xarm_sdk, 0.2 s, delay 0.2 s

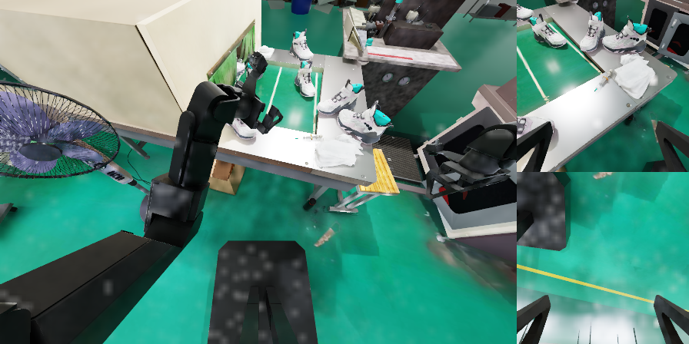R 374 -510 233, -33 -7 -94, 20 -98 0, 99. L 578 0 347, 55 -68 -49, -78 -63 0, 99. Base. Camera 219 25 616, 49 0 -87, 0 -100 0
right.set_servo_cartesian([374.3, -509.8, 232.8, 179.7, 20.0, 11.6])
right.set_gripper_position(842)
left.set_servo_cartesian([578.4, -0.4, 347.4, -179.7, -60.6, -51.3])
left.set_gripper_position(845)
base.move(0.0, 0.0, 0.0)

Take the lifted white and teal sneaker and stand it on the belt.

right.set_servo_cartesian([374.3, -509.5, 232.7, 179.8, 20.0, 11.7])
left.set_servo_cartesian([578.3, -0.4, 347.3, -179.7, -60.6, -51.4])
base.move(17.7, -8.9, 0.7)
